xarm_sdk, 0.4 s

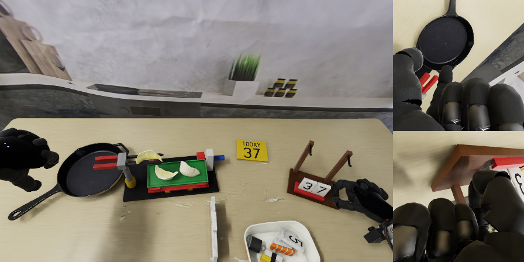R 458 -401 42, 31 74 -60, -92 38 -1, 0, tips -21 -160 178, -12 -156 173, -26 -129 97, -21 -133 86, 2 -125 79. L 413 332 222, 0 8 -100, 100 0 0, 33, tips -39 128 201, -18 166 196, -20 121 110, -9 124 99, -1 121 84. Camera 163 -12 615, 70 1 -72, 0 -100 -1
right.set_servo_cartesian([458.0, -400.6, 42.1, -179.0, 53.3, -111.6])
right.set_gripper_position(0)
right.move_thumb(-21.3, -159.7, 177.8)
right.move_index(-12.2, -156.4, 173.4)
right.move_middle(-25.6, -129.2, 97.4)
right.move_ring(-20.9, -133.4, 86.3)
right.move_little(2.0, -124.8, 79.2)
left.set_servo_cartesian([412.8, 332.0, 222.3, -179.7, -4.8, 90.1])
left.set_gripper_position(289)
left.move_thumb(-38.9, 127.9, 201.1)
left.move_index(-18.0, 165.7, 196.3)
left.move_middle(-20.3, 121.2, 109.5)
left.move_ring(-8.7, 123.6, 98.9)
left.move_little(-0.5, 121.5, 84.1)

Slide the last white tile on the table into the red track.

right.set_servo_cartesian([462.5, -389.2, 41.8, -178.9, 53.2, -111.4])
left.set_servo_cartesian([412.7, 331.9, 222.4, -179.7, -4.8, 90.1])
left.set_gripper_position(287)
left.move_thumb(-38.6, 127.1, 201.2)
left.move_index(-18.3, 166.3, 196.6)
